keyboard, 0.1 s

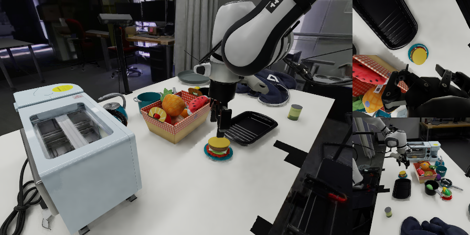R 128 335 489, -2 100 -1, 3 -1 -100, 88. Camera 435, 0 51 86, 100 1 0

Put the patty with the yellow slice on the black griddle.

> d1 f1 x1
